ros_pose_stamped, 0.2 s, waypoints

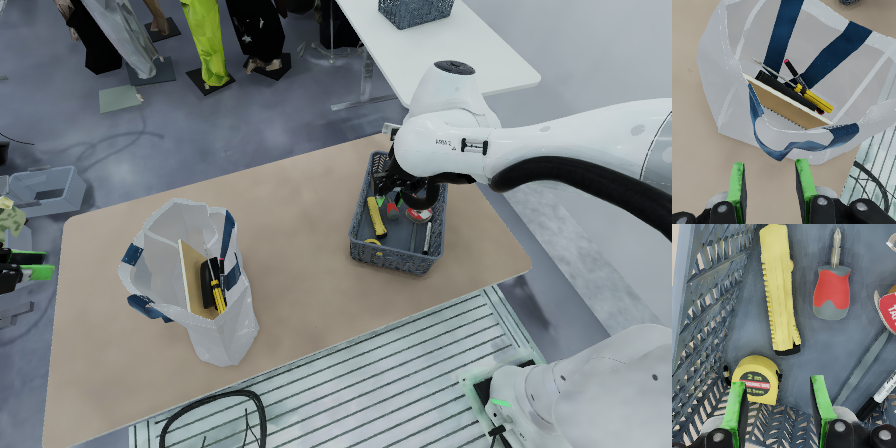R 511 -258 129, 1 20 -98, -20 -96 -20, 39. L 467 381 339, 17 -57 -81, -85 -51 17, 33. Camera 133 20 774, 48 -17 -86, -35 -94 -1
right_pose: {position: {x: 0.5109, y: -0.2577, z: 0.1293}, orientation: {x: -0.990, y: 0.101, z: 0.005, w: 0.099}}
right_gripper: {position: 0.0390}
left_pose: {position: {x: 0.4666, y: 0.3815, z: 0.3391}, orientation: {x: 0.839, y: -0.446, z: 0.219, w: 0.221}}
left_gripper: {position: 0.0328}

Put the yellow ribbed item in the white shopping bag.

right_pose: {position: {x: 0.5099, y: -0.2529, z: 0.0844}, orientation: {x: -0.990, y: 0.102, z: 0.004, w: 0.100}}
left_pose: {position: {x: 0.4666, y: 0.3810, z: 0.3396}, orientation: {x: 0.840, y: -0.446, z: 0.219, w: 0.220}}
left_gripper: {position: 0.0329}
